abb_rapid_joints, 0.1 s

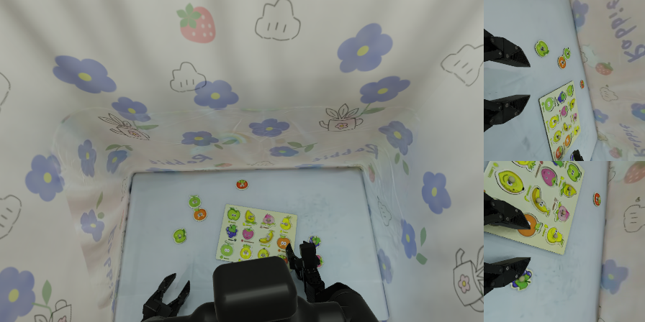R joints 52 -20 6 -148 -22 43 -23, 250 -200 58, 69 4 -73, 8 -100 1, 51. L joints 80 17 17 -132 9 -12 -24, 154 232 108, 75 -43 -50, -50 -87 0, 51. Camera 58 5 1291, 41 -1 -91, -7 -100 -2
T_ROB_R: MoveAbsJ [52.2,-20.3,6.3,-148.0,-22.4,42.9,-23.2], vmax, fine, tool0;
T_ROB_R: g_MoveTo 50.9;
T_ROB_L: MoveAbsJ [79.6,17.2,17.4,-132.2,8.7,-11.8,-24.3], vmax, fine, tool0;
T_ROB_L: g_MoveTo 51.2;

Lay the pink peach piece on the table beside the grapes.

T_ROB_R: MoveAbsJ [34.4,-15.0,12.3,-146.7,-25.2,60.0,-27.7], vmax, fine, tool0;
T_ROB_R: g_MoveTo 51.2;
T_ROB_L: g_MoveTo 52.0;
